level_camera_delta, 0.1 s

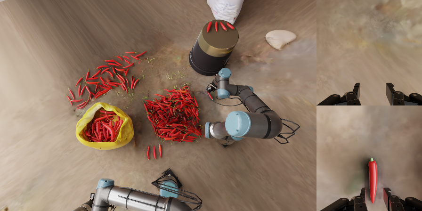R 449 1255 535, 0 100 1, -93 0 -36, 34. L -374 1111 -263, 0 100 0, -4 0 -100, 49. Camera 1328, 0 95 31, 100 0 0

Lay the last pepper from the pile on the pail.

R504521490500499500501 L500500500500500500501
